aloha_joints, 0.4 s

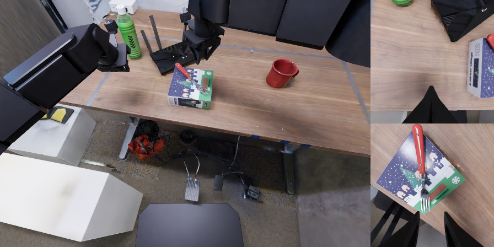R joints -80 10 94 -62 -86 -19 80, 668 -32 160, 1 -2 -100, 56 -83 2, 33. L joints 47 -36 -51 87 65 32 -66, 661 218 126, 41 -21 -89, -10 -98 19, 0. Torso joints 16. Base. Camera 219 24 516, 50 0 -87, -1 -100 0
[0.826, -0.631, -0.890, 1.514, 1.126, 0.554, -1.158, 0.00, -1.400, 0.179, 1.639, -1.085, -1.503, -0.325, 1.404, 0.33, 0.016, 0.000, 0.000, 0.000]

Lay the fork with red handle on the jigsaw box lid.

[0.826, -0.631, -0.890, 1.514, 1.126, 0.554, -1.158, 0.00, -1.428, 0.193, 1.691, -1.124, -1.571, -0.332, 1.377, 0.34, 0.016, 0.000, 0.000, -0.001]
